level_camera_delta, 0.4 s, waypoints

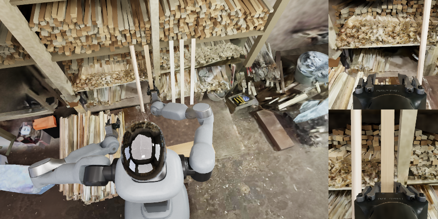R -98 1266 908, -18 34 92, 98 0 20, 30. L -359 1266 608, -16 53 83, 98 1 18, 55. Camera 1597, 0 88 48, 100 0 0

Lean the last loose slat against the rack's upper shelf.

R494526551501502500485 L500500500501500500501
